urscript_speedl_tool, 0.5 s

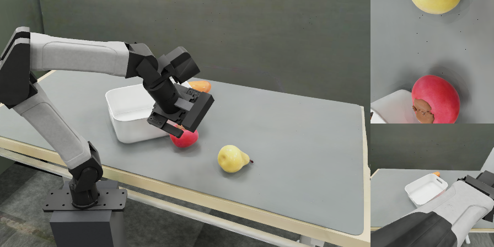R -36 525 825, 35 84 42, -54 55 -64, 74. Camera 666, 0 56 83, 100 1 0

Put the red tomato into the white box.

speedl(in_tool([-0.026, 0.011, 0.108, -0.01, -0.01, 0.01]), a=5)
rq_move(1)
